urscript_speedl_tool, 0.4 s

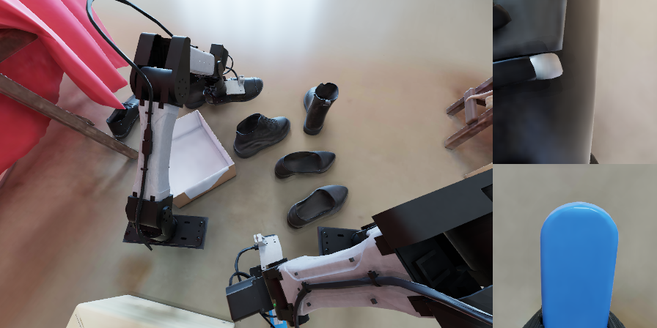R 42 623 -11, -5 100 7, 98 3 18, 22. L -114 634 632, 5 93 37, 19 35 -92, 8. Camera 714, -3 89 46, 100 3 0

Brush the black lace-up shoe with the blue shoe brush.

speedl(in_tool([0.180, -0.011, -0.123, -0.03, -0.01, 0.45]), a=5) # right
rq_move(255) # right
speedl(in_tool([0.027, -0.009, -0.120, -0.02, -0.02, 0.00]), a=5) # left
rq_move(255) # left
